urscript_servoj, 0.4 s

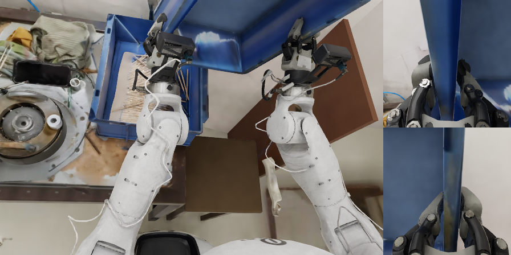R joints -55 -66 56 -99 -56 30 -13, 598 -163 437, 88 3 48, 12 -98 -15, 13. L joints 68 -92 -71 -93 105 22 -2, 602 144 364, 94 4 34, 11 -97 -19, 19. Camera 132 208 850, 39 -22 -89, -1 -97 24
servoj([-0.9556, -1.1515, 0.9705, -1.7349, -0.9768, 0.5265, -0.2196]) # right
rq_move(227) # right
servoj([1.1836, -1.6066, -1.2394, -1.6236, 1.8375, 0.3789, -0.0414]) # left
rq_move(215) # left

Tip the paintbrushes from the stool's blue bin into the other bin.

servoj([-0.9947, -0.9665, 1.0514, -1.8983, -0.9417, 0.5798, -0.0044]) # right
rq_move(255) # right
servoj([1.1798, -1.7053, -1.1508, -1.6163, 1.8757, 0.3910, -0.1932]) # left
rq_move(255) # left
